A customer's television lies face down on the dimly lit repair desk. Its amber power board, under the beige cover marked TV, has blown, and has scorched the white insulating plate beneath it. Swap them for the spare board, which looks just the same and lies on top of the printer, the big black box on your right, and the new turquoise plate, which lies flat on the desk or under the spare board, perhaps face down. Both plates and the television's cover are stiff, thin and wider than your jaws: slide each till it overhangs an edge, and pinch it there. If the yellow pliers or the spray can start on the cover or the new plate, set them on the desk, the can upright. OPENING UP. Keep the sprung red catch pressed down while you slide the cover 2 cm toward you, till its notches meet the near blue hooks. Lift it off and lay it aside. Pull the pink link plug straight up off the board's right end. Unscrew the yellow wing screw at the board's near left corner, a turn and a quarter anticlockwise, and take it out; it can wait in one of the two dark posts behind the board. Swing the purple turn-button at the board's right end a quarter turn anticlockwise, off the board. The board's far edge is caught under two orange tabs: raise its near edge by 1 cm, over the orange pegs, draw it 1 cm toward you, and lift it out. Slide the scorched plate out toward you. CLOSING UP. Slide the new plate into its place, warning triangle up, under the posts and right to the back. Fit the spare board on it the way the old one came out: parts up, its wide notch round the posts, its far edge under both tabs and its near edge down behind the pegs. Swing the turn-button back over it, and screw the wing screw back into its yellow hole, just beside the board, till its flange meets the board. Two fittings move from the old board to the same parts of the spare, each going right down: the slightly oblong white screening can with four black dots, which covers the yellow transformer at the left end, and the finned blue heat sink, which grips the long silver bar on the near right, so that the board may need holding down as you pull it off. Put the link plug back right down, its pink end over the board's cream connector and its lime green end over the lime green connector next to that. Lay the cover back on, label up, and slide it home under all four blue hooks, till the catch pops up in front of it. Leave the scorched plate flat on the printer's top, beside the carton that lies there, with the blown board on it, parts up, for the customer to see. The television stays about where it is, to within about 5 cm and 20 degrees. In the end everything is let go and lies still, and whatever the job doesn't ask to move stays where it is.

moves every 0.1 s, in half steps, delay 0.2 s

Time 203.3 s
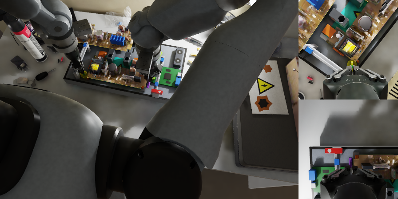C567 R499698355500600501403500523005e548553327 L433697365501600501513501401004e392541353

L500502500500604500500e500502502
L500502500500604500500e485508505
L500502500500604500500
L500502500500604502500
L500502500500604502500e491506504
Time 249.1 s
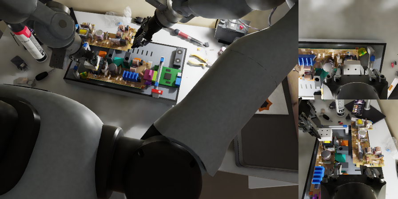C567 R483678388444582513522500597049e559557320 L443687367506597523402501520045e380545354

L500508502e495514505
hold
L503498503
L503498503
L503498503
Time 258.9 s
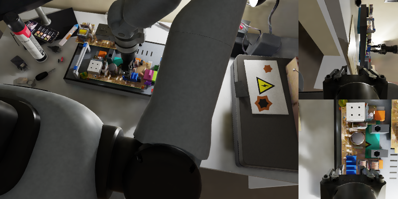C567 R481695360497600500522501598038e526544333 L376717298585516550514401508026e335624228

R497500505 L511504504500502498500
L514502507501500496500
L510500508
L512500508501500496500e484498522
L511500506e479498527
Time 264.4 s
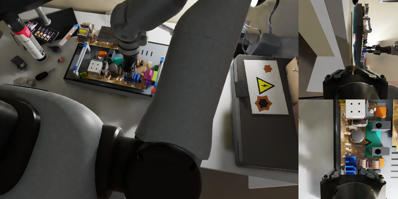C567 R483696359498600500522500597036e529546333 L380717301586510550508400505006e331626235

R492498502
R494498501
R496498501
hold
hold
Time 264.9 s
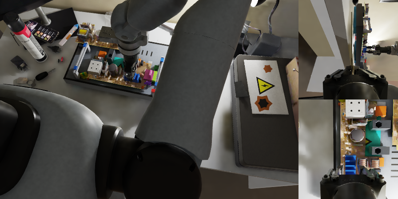C567 R482696359497600500522500598038e529545333 L380717301586510550508400505006e331626235

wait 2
R498480498
R500460498
R499444516500500502500
R498440531501500506500
R475460573507500521500
R450480601510502537500
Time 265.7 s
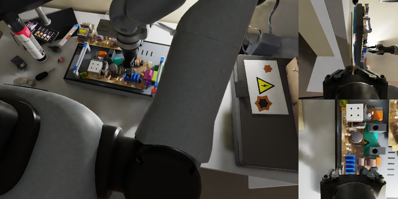C567 R481687361495600500521501598038e531543330 L380717301586510550508400505006e331626235

R444494612511504543507
R442494613511502543507
R442496613511502543507e553592519
R443496614511504543500e547606521
R443496614508504545505
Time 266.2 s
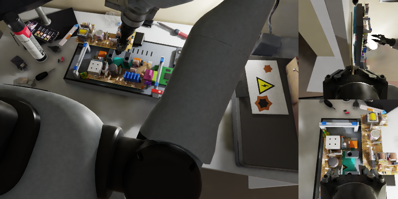C567 R464682390457590510521500598045e539555332 L380717301586510550508400505006e331626235

R441496615509502543500
R471500574507504523500
R493506526501502506500e503530505
R498500502e506512499
hold
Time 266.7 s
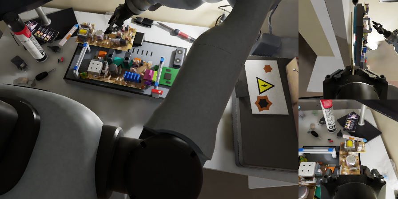C567 R455681407438577514522500598049e543571336 L380717301586510550508400505006e331626235

hold
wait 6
R486518503
R473534506
R464540506
R469532507e484538512
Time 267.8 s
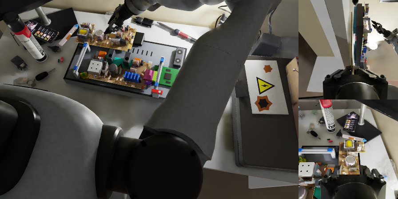C567 R453686408438577514522500598049e542575337 L380717301586510550508400505006e331626235

R475524509e491536508
R483512506
R485510505
R487510507
R487512505
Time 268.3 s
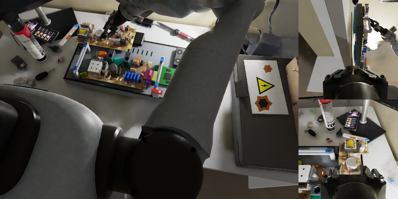C567 R449691409438577514522500598049e539581339 L380717301586510550508400505006e331626235

R487508505
R487508505
R487508505
R489508504
R491506504e500516500
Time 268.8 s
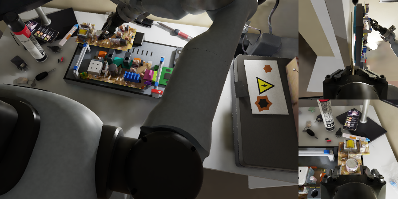C567 R446694409438577514522501598049e537583340 L380717301586510550508400505006e331626235

R493502504e502512500
R497498503
R501496504
R499496504
R499496504
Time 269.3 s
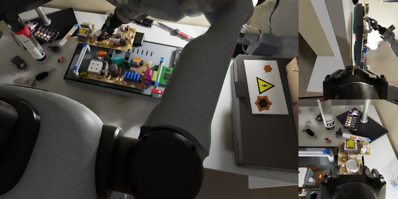C567 R445695409438577514522500598049e537585340 L380717301586510550508400505006e331626235

R499496504
hold
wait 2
R498500500500500502460
R500500500500500502460
R500502498500500500461
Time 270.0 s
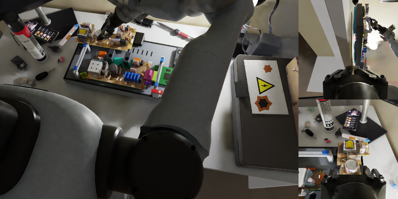C567 R445694410437577514522500598036e537585340 L380717301586510550508400505006e331626235

R502502498500500500467
R502502498500500500467
R502502498500500500467
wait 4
R500488498 L501478504
R500472498 L502456508
R498458502 L513430522
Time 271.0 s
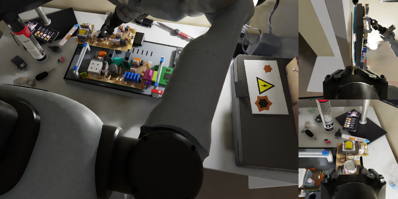C567 R445694409437577514522500598034e538583340 L380716300586511551509401506006e330623234

R498448509 L528412535503498495495e471436496
R495426477 L541400547506498491500e471436500
R496408442503504503490 L552386550507500486500
R529416424506512509490e606454430 L555386558507498486500
R561440413505518513490e629478407 L557386555510498488500
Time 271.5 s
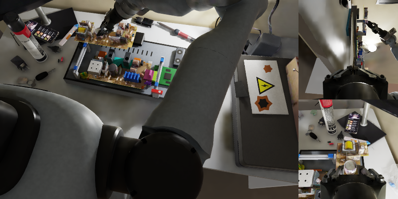C567 R447682405439577516525499597034e546577334 L385700308585512552509401507003e325610232

R593458417505526513490 L567402555508500488497e487468507
R591456419507526513490 L576416558508500488497e485482517
R588456416507526515490 L590438557506504491497
R591456419509526514490 L598452555506506491497
R594456421509528514490 L604458558506506489497
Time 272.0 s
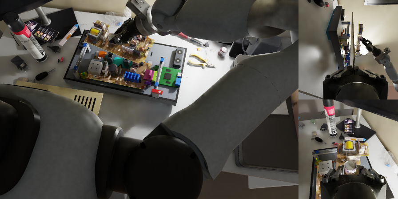C567 R471670382436568535547498588034e575573302 L402684322585508553507400504003e323607234

R594456423507528515490 L605464560506506489497
R592458423507528513490 L606464557504506489497e497558544
R592456425509528512490 L604464558504504491497e500560547
R596458431509528512490e499582265 L606464555504506491497
R599460436507530513490 L604464556504506489497
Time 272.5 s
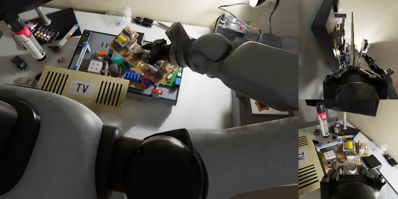C567 R493663364440561553565498576034e587580262 L424683335587506549505400503003e324619240

R611466454504532509490 L598466555506506489497
R614474468501532506490 L591468554504506491497
R626482485498534500490e437560387 L562482552502504491497e517556552
R632490494493534497490e449544423 L535492550504502491497e509540553
R636488504493534495490 L518508547503500495497
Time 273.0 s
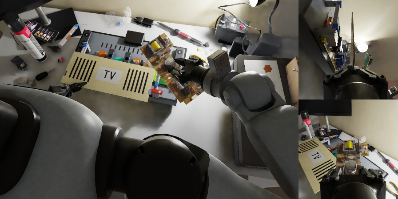C567 R524659351455559567584503554034e578597217 L446682350589503546503400502003e330637250

R638490503491532496490 L514508546
R637494501491532496490 L512494526501500494497
R639496501491534494490 L506484509503500493497e489498527
R639494501491534494490e501474496 L506478499502502491497e483490524
R639492501493532495490e509464504 L506476501503502493497
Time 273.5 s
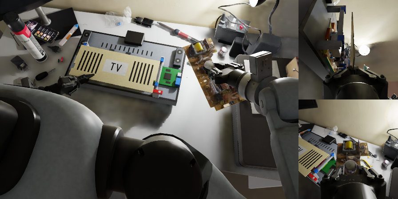C567 R553660350475567570595504530034e572600208 L447687357588503546503400501003e332642258

R641498499491532494490 L506476501501500494497
R640500497489532494490 L506476499501500494497
R633496500491530494490 L504482499e489492515
R629498501491530494490e525442530 L502490500e488492519
R584522501493520495490e522454526 L502494500
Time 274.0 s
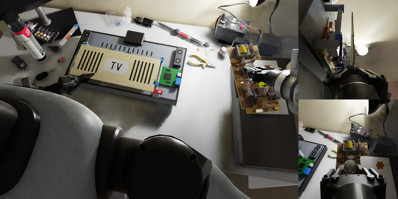C567 R587660349497575567600502502034e574595210 L448685357589501546500400501003e330641260

R542544503497508497490 L502496500
R509562502
R505566503
R503538503
R503510503
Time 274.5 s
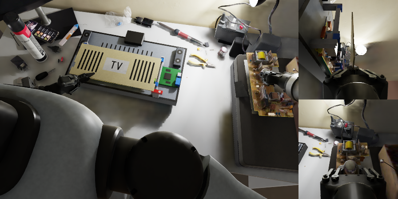C567 R598673348504577564600500493034e578588214 L448684357589501546500400501003e329640262

R504494507
R503494505
R503494505
R503494505
R503496505
R501496504
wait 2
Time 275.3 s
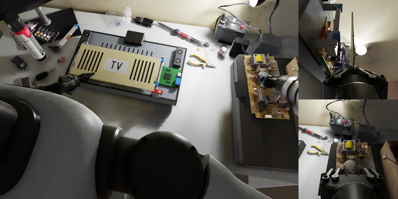C567 R598674349505577564600500493034e579588216 L448684357589501546500400501003e329640262

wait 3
R500504500
R500510500
R500514498
R499518496
R499520496
R499520494
R498524490
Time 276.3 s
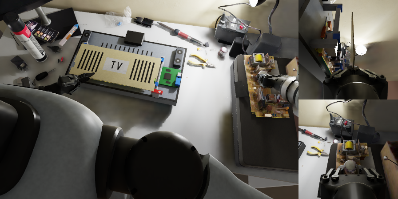C567 R598674350505575565600499493034e579588216 L448684357589501546500400501003e329640262

R500500500500500500490
R500500500
hold
hold
hold
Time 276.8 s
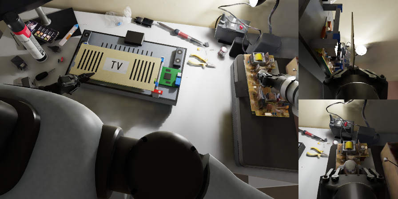C567 R598674350505575566600499493034e579588216 L448684357589501546500400501003e329640262

R500502498500500500516
R500502498500500500516
R500502498500500500514
R500504498500500500505
R500504498
R499504496
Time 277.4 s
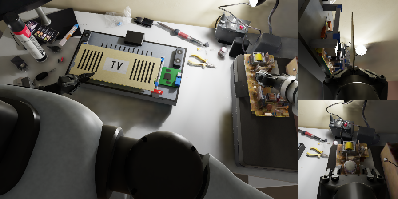C567 R598674351505575566600499493048e579588216 L448684357589501546500400501003e329640262

R500504498
hold
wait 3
L500506502
L500510502
L500514502
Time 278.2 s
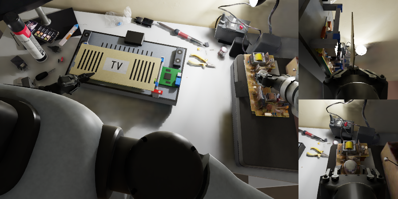C567 R598674350505575566600499493048e579588216 L448684357589500546500400501003e329640262

L500514500500500502497
L500516502
L500514502
L502514502498498502497
L502516500
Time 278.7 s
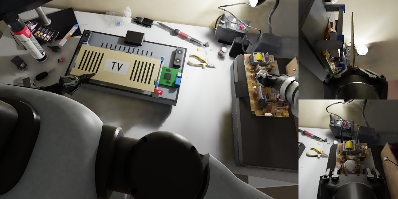C567 R598674350505575566600499493048e579588216 L448687357589501546501400500003e329641263

L502514500e500502508
L502516500e500502508
L500514500
L498512500
L500512500
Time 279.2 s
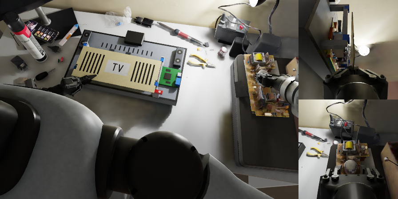C567 R598674350505575566600499493048e579588216 L448690357589502546502400501003e330642264

L500514500
L502512500
L500514500
L500516500
L500516498
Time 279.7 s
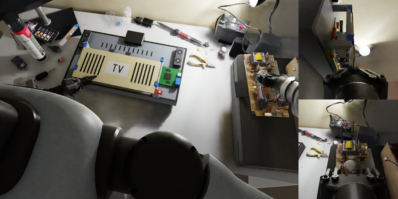C567 R598674351505575566600499493048e579588216 L448691358589501546501400500003e331643264

L500516498
L500520498
L500520498
L498518498
L498518498
